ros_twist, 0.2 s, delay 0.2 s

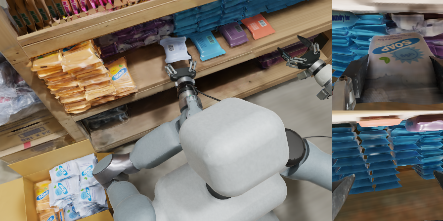R 320 -546 655, 99 10 -1, -10 99 1, 101. L 487 -172 632, 94 -34 -6, 34 94 -3, 69. Camera -57 180 1458, 39 -22 -90, -49 -87 0

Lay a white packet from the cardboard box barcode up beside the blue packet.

right_twist: {linear: {x: 0.000, y: 0.000, z: 0.000}, angular: {x: 0.00, y: 0.00, z: 0.00}}
right_gripper: {position: 0.101}
left_twist: {linear: {x: 0.021, y: -0.010, z: -0.076}, angular: {x: 0.01, y: 0.15, z: -0.03}}
left_gripper: {position: 0.033}
